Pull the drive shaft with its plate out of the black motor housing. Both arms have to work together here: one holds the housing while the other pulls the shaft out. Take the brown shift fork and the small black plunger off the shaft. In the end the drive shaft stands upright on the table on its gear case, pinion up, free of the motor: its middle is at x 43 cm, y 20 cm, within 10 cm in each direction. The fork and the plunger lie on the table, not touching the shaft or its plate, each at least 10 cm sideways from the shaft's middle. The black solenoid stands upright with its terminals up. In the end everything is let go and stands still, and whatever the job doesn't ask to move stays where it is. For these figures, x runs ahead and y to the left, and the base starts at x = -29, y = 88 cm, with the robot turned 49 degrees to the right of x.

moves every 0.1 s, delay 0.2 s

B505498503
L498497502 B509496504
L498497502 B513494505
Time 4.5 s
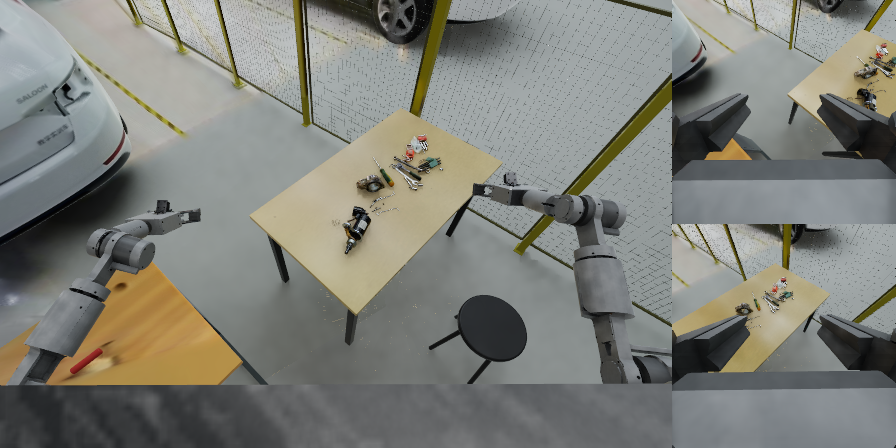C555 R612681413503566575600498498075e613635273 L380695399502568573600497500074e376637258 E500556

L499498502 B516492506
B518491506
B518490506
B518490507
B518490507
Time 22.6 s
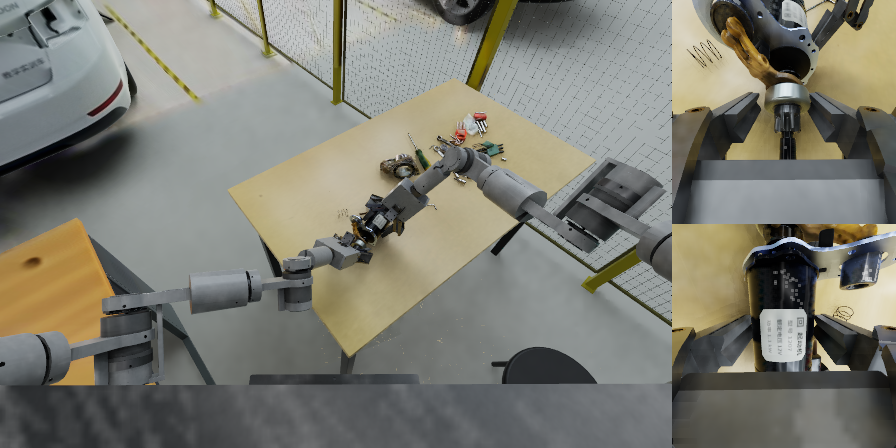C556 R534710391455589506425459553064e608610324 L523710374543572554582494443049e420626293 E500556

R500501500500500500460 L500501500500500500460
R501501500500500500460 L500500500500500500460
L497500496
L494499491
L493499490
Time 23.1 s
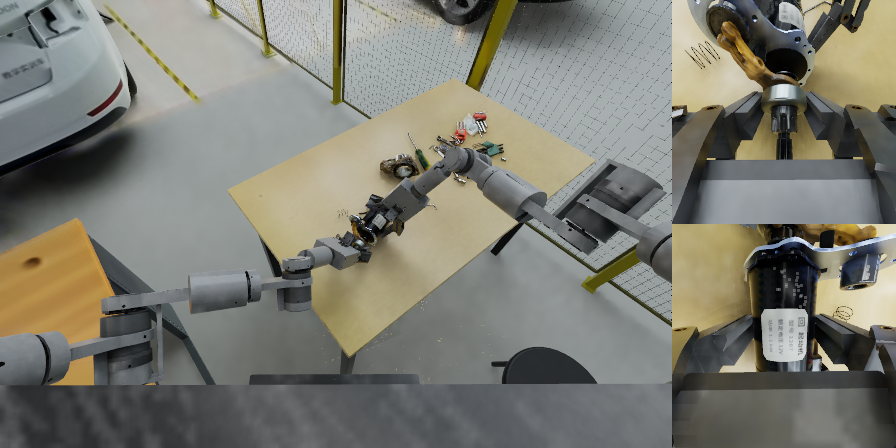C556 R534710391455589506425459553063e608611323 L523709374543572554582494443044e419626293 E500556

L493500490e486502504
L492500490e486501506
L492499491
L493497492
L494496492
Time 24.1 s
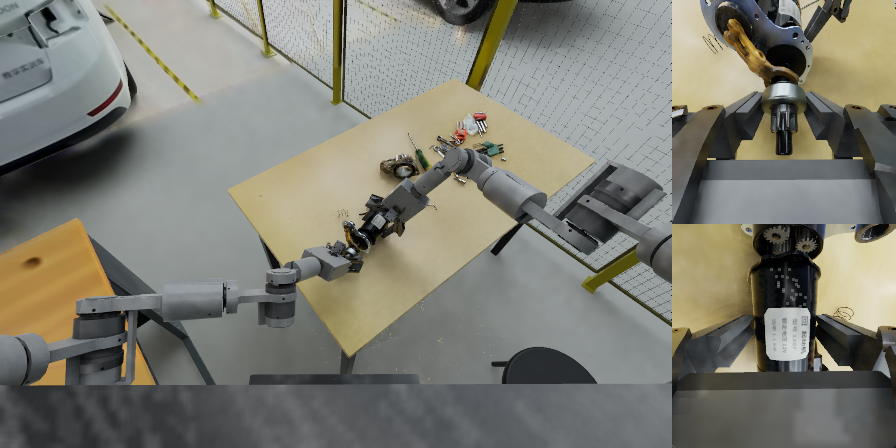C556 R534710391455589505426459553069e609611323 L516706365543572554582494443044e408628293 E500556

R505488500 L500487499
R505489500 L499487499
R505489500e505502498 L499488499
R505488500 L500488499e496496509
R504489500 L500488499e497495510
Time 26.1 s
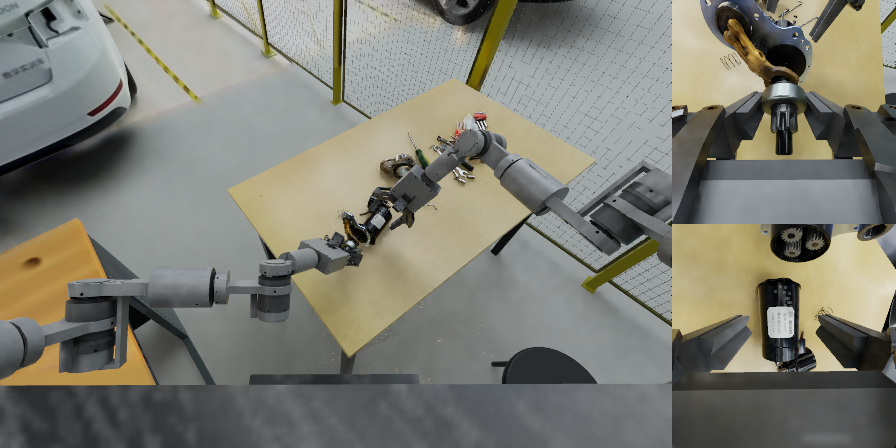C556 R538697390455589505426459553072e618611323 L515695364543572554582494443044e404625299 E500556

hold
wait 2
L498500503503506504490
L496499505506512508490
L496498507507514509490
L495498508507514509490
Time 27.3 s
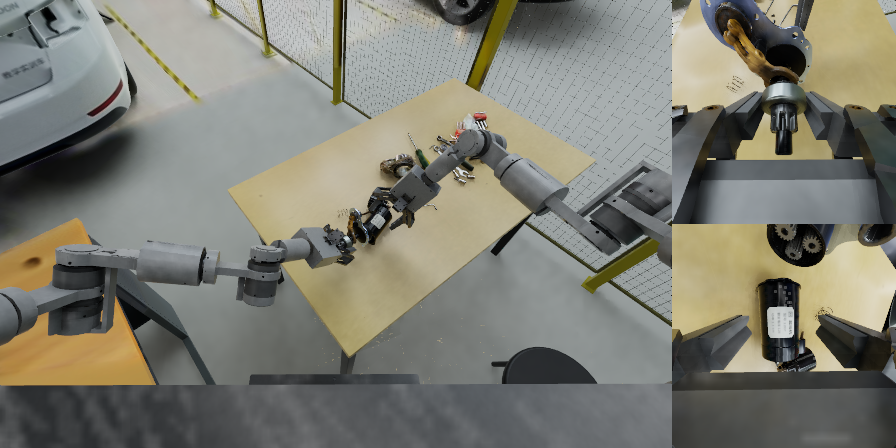C556 R538697390455589505426459553072e618611323 L512694368545573551556521420044e398617311 E500556

L494498508507514508490
L495499508507514508490
L495499508508514508490
Re495503498 L495499507508514507490
Re495503497 L495499507507514507490
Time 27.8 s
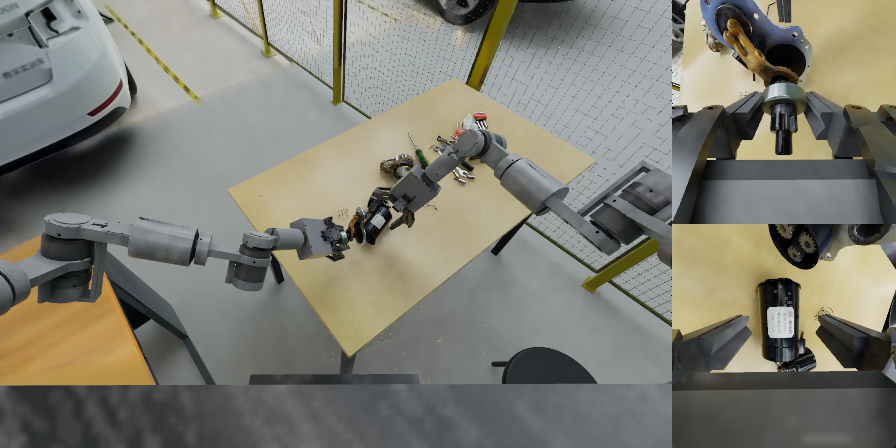C556 R538697390455589505426459553072e618611323 L510694371548574548527539412044e395608320 E500556

L495499508507514507490
L495499508508514507490
L495500508508514507490
L495500508508514507490
L495499508508514507490
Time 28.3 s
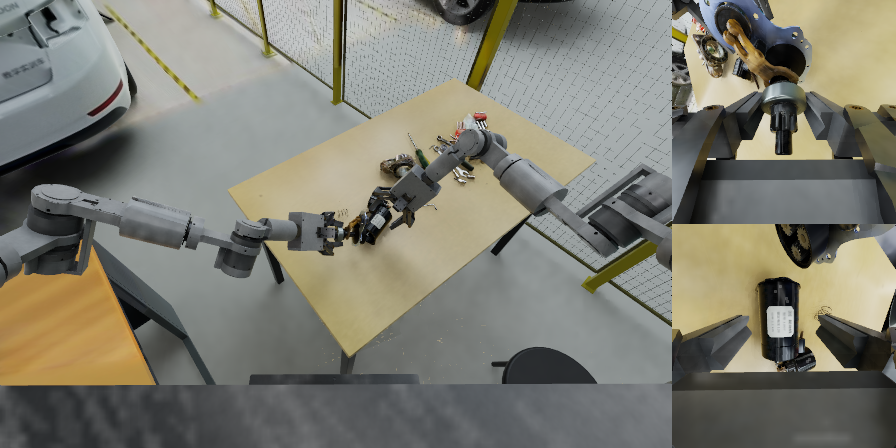C556 R538697391455589505426459553072e617611323 L508693375550574544495554416044e393600327 E500556

L495499508508514507490
L496499508508514507490
L495500508508515507490
L495500508508515506490
L495499508508514506490e499489506
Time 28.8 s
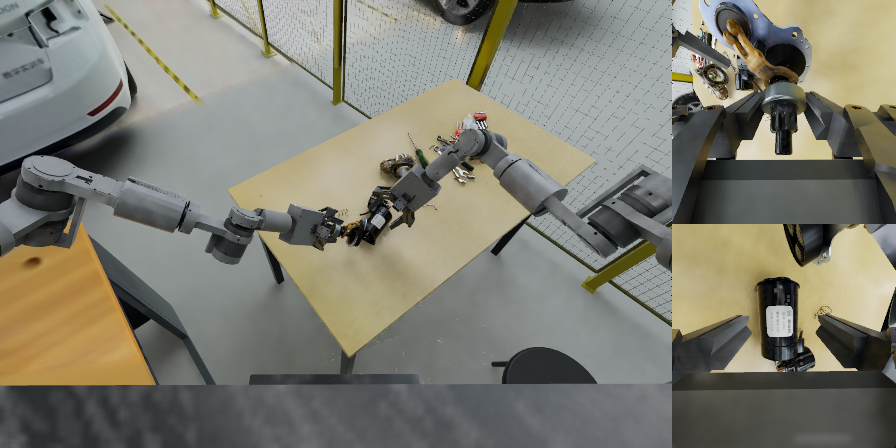C556 R538697391455589506426459553072e617611322 L506693378552575541464563431044e393591333 E500556

L495499508508514506490
L495500507508514506490
L495500507508514506490
L495499508508514505490
Re495503498 L496499508509514505490
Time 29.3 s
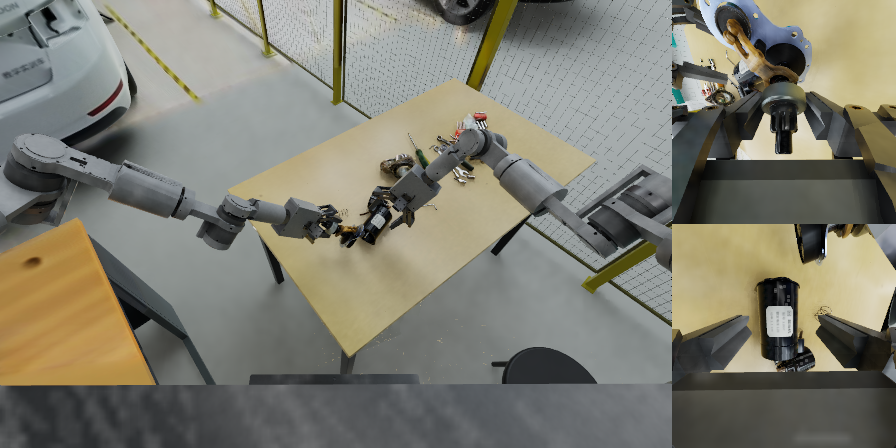C556 R538697391455589505426459553072e617611322 L503693380555575537439566456044e393584336 E500556

Re495503498 L495500508509515506490
L495500507509515506490
L495499508509514505490
L495500507508514505490
L495500507509514505490
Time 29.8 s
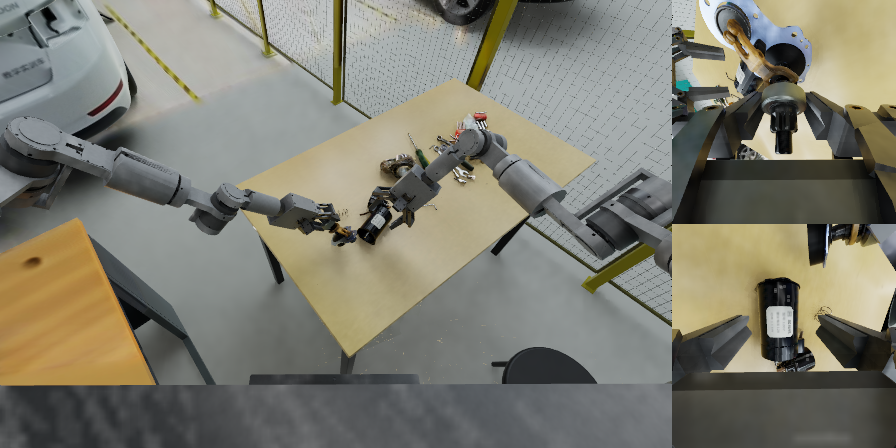C556 R538697391455589505425459553072e616612322 L501693384557575533423563487044e394579339 E500556

L496500508509515505490
L495500508509515505490
L495500508509514504490
L495500507509514504490
L495501506509514505490
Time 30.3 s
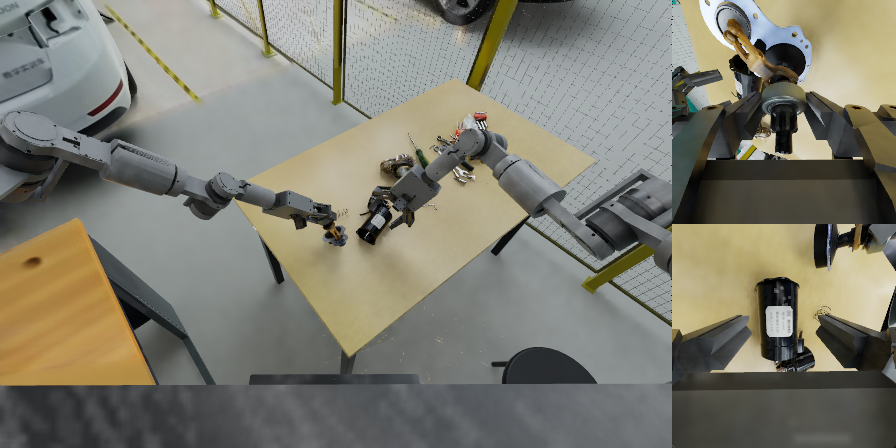C556 R538697391455589506426459553072e616612322 L498693388558576530419555521044e393578339 E500556

L495501507509514505490
L495500507509514504490
L495500507509514504490
L495501507509515504490
L495501507509515503490
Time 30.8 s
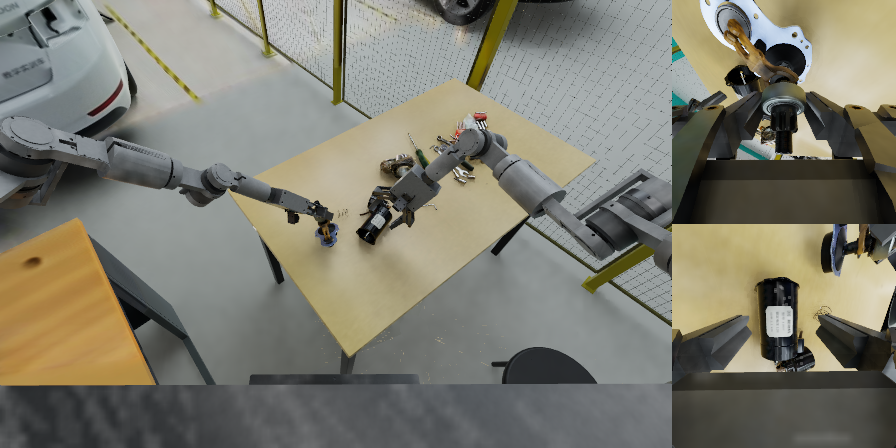C556 R538697391455589506426459553072e616612322 L496693391560576526425541553044e391579338 E500556

R498495500 L494501506509514503490
R495490501 L495501506508513504490
R494489501499501500500e494500500 L496501506509514503490
R494488501499502501500e494500500 L495501507510514503490
R493489500497506503500 L495503506509514503490
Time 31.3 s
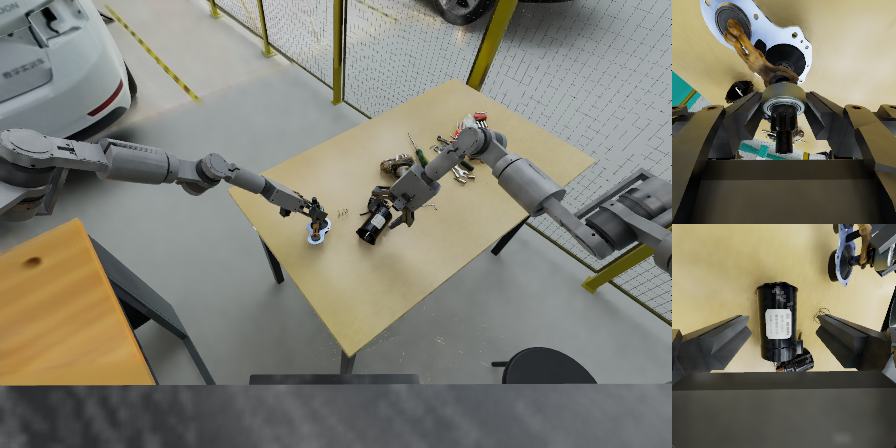C556 R537695390455589505426460553072e616612322 L492693395561576522442524578044e389583336 E500556

R494489500495510505500 L496503506509514503490
R493489500495510506500 L497505504509514503490
R493490501495510506500 L497506504509514502490
R492491501495511506500 L499510502505508501490
R490491501495511506500 L499513501
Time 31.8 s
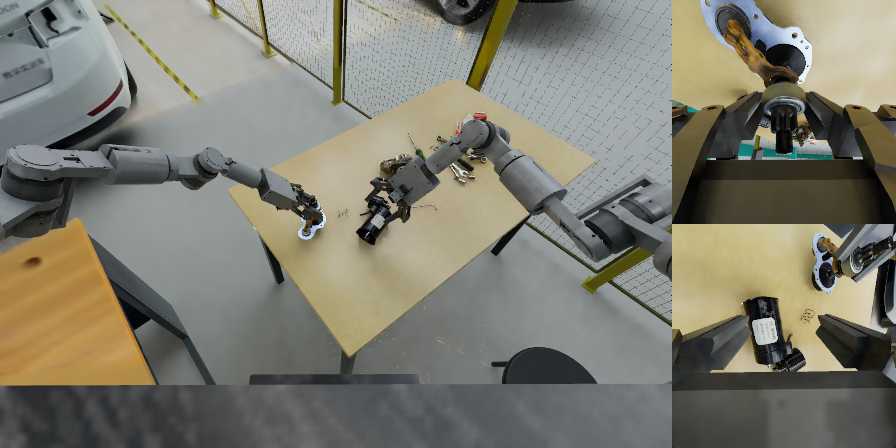C556 R533688391449586506438459566072e615613321 L490695398562576519467504594044e390589334 E500556

R489494501495510506472 L500511500
R489495501495510506472 L501509500
R487497501495510506480 L500507500
R487499501495510506500 L500507500
R486500501495511506500 L500505500500500500521
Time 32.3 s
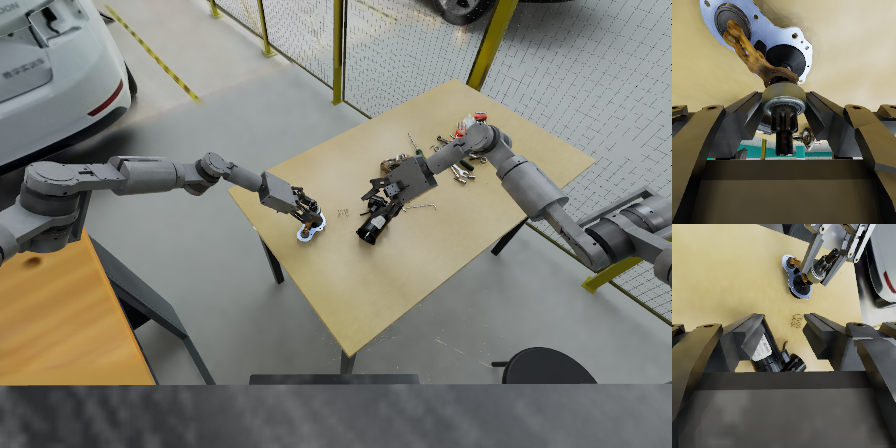C556 R527684392441580509458460581043e615615318 L490700398563576518471501596044e394594331 E500556

R486500501495511506500 L500502500500500500521
R486500500494510506500 L496497499500500500520
R487501500494510506500 L493492499500500500508
R486500501495511506500 L491491500
R487501501495511506500 L491491500
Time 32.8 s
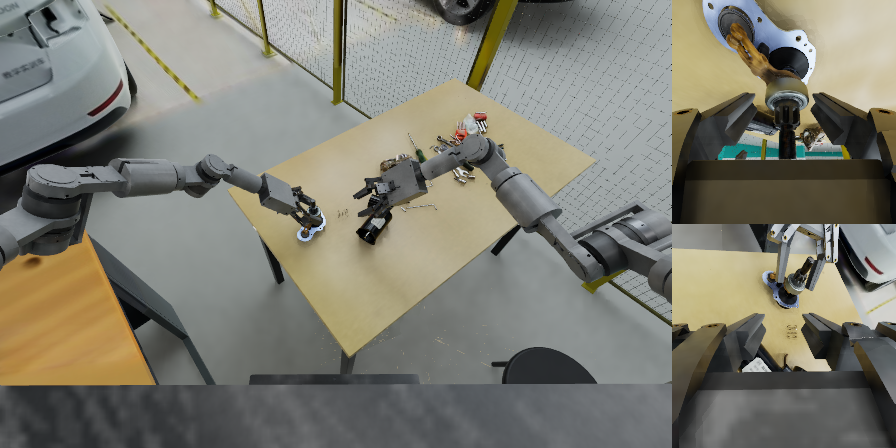C556 R520683392434574513480465592042e613619314 L489700398563575518472501596062e393594331 E500556

R487501501495510506500 L492491499
R487501501495510506500 L492490499
R486500501495511506500 L491490499
R486500501495511505500 L491491499500499500500
R487501500495510505500 L491495496500491501500
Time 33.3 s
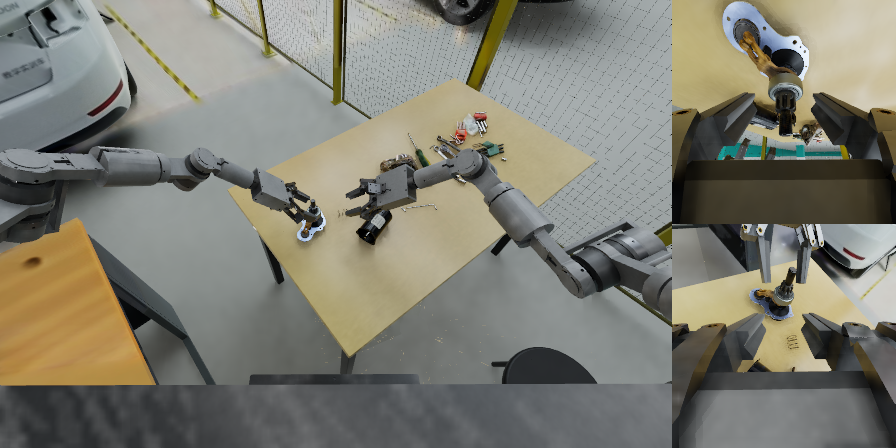C556 R512683393430568521503474597042e610623308 L486694397563575518471501596062e385588334 E500556

R487501501495510506500 L492498494499484502500
R486501501495510506500 L494500493499483502474
R487500501495510506500 L496502494500484502474
R493500500497506503500 L498501496501492502482
R493501500497505503500 L499501498501492502500
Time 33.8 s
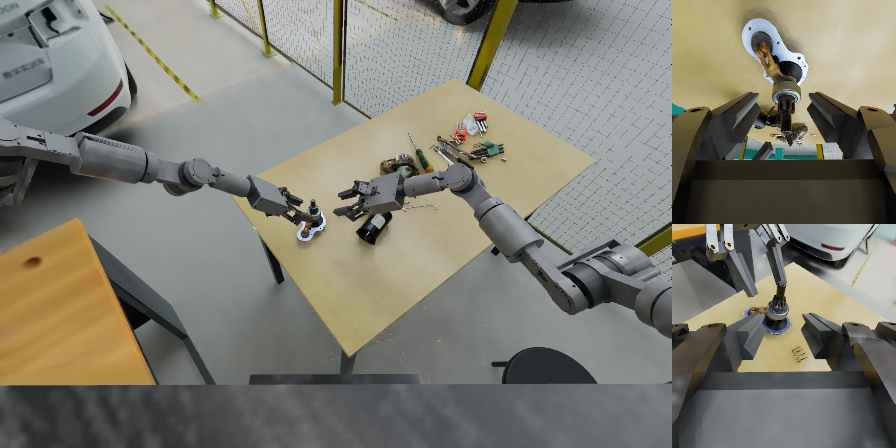C556 R505683394428563528525486596042e605626303 L482693393556577530450503586045e382577338 E500556

R491500501496508504500 L499503496500488501500
R491500500497507504500 L500502496500490501500
R492501500498505503500 L499503496499490502500e533480506
R493501501497506503500 L499502495499490501500e534482504
R493500501497506503500 L500501496500492501500
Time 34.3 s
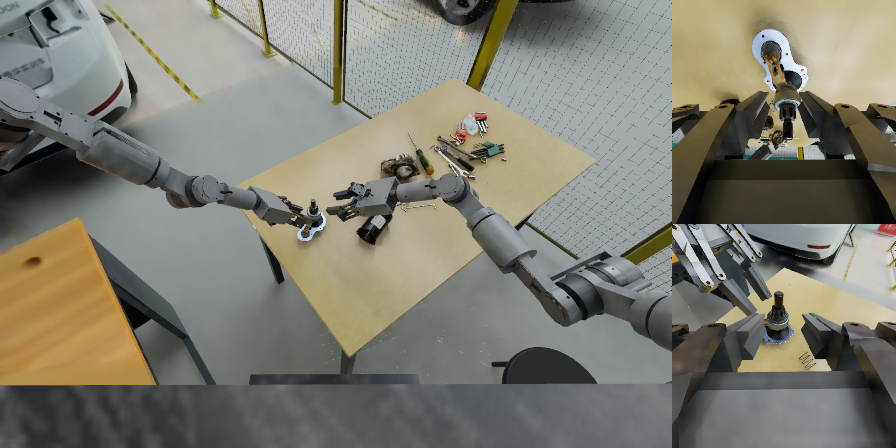C556 R501683394427560534537493592042e602628299 L481694390547579539434502575034e394566343 E500556

R494500500498505503500 L500502497501493501500
R495500500499502502500 L500503497500493501500
R495501500 L499502497499494501500
R495501500499501500500 L499502497500494501500
R495500501 L499502497500494501500
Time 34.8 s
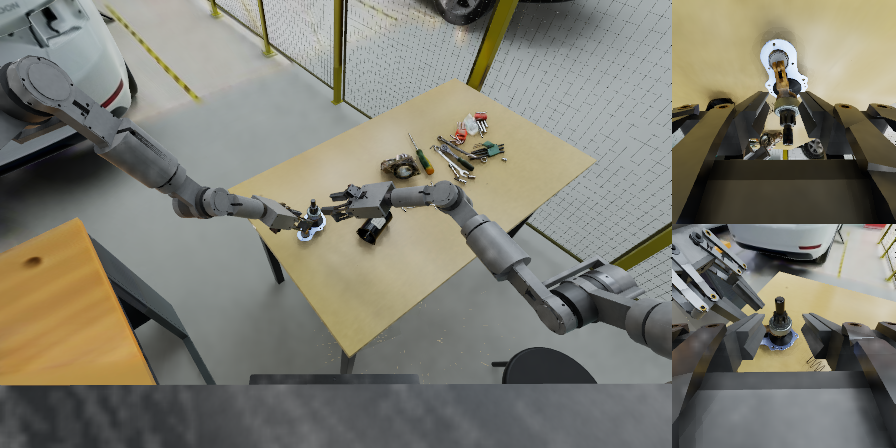C556 R498684394428558537545499589042e599629296 L481695388539580545424501565034e408559343 E500556

R496500500 L500502497500495501500
R496500501500501501500 L499502499500495500500
R498501501 L499502498500497500500
R498501500 L499502498500497501500
R497500500 L500502498499496501500
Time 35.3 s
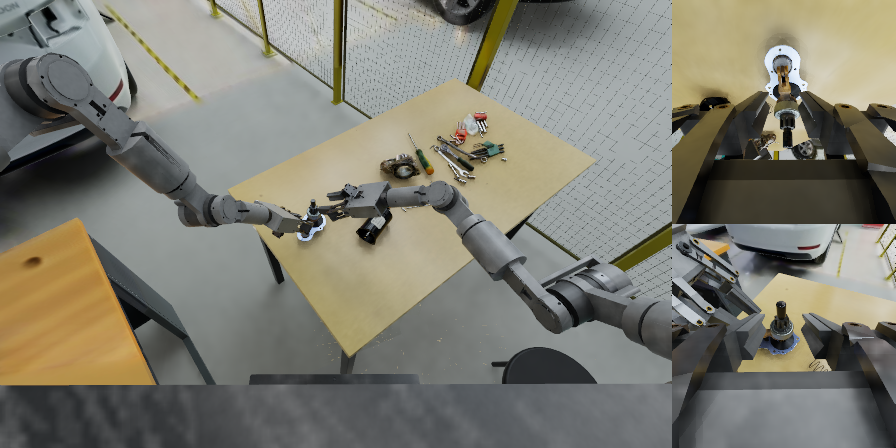C556 R496684395428558538546500589042e598629296 L481696386534581548418501557034e415558343 E500556

R496500500 L500501498499495500500
R496500500 L499502498500495500500
R496501500 L499502497500495501500
R496501501 L499502497500495501500
R496500501 L499502498500495500500
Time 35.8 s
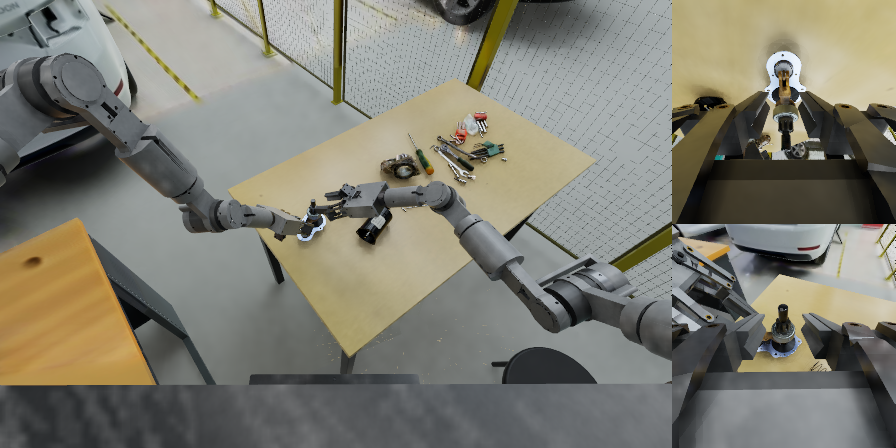C556 R494683395427558538546500589042e597628296 L481697385529581550414500550034e420557341 E500556

R497500500 L499502498500496500500
hold
hold
hold
hold
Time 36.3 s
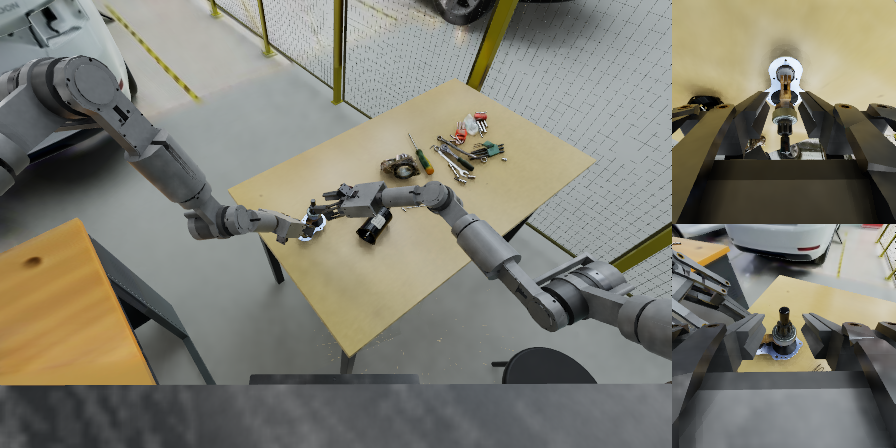C556 R493683395427557538546500589042e595628297 L481697383526582552411500545034e425557340 E500556

R496502502 L500505503
R492504504 L500509505500501500500
R491505505 L500511505
R491505505 L500511504500501500500
R491505505 L502510505
R491505505 L502510505
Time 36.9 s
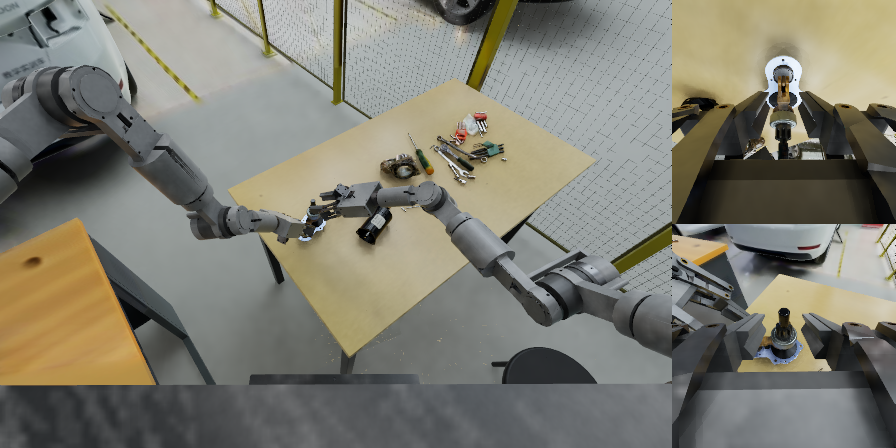C556 R490686396428558538546500589042e593626299 L481700386527581552411500546034e424560340 E500556

R491506504 L502510505
R491506504 L503511504
R495503503500500500460 L502507502499500500465
R498500501500500500460 L500503500499500500465
R499500500500500500469 L500500500500500500478
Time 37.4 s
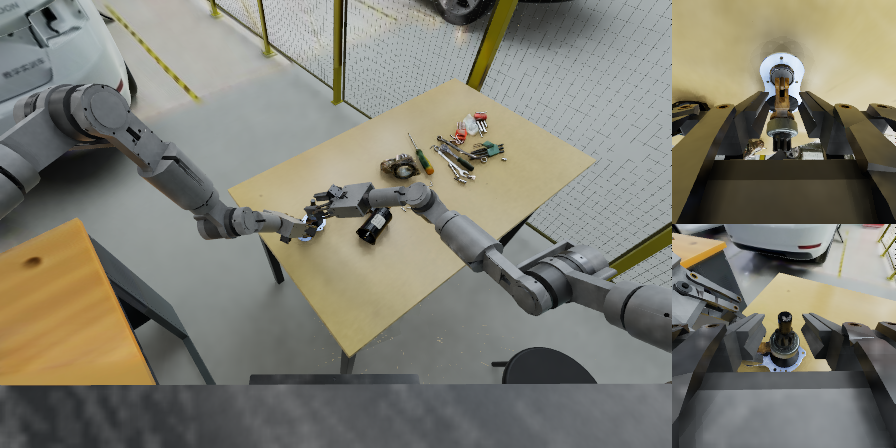C556 R485689399428558538546500589037e588623302 L482705388527581551411500546028e425565339 E500556

R500501500500500500486 L500500500500500500485
R500501500500500500486 L500501500500500500485
R500501500500500500486 L500501500500500501485
L498498495
L495496491
L494496490
